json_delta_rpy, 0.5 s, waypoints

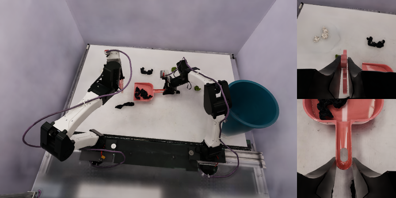R 364 -48 54, -11 79 -60, 99 6 -12, 26. L 364 221 259, 95 12 -30, 13 -99 4, 8. Camera -161 19 947, 46 3 -89, 8 -100 1

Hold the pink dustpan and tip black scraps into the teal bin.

{"right": {"position": {"x": 6.8, "y": 9.1, "z": 27.7}, "rotation": {"roll": 17.1, "pitch": -2.7, "yaw": -1.5}, "grip": 0.00}, "left": {"position": {"x": 6.7, "y": 49.5, "z": -7.0}, "rotation": {"roll": 2.4, "pitch": 1.6, "yaw": 7.5}, "grip": 0.02}}
